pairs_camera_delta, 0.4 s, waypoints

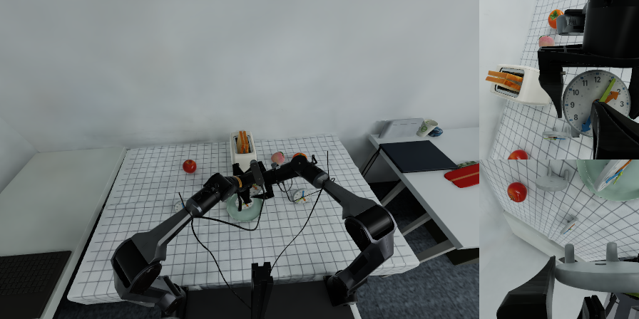R 43 102 778, -78 36 52, 32 93 -17, 92. L 37 86 737, 40 5 91, 32 93 -19, 0. Camera 874, -2 -67 -74

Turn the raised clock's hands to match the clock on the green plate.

R: position x=+0 y=+0 z=+0 rotation rx=-0.1 ry=+0.0 rz=+0.1 grip=-13 | L: position x=+19 y=-4 z=+13 rotation rx=-2.0 ry=-1.3 rz=+0.0
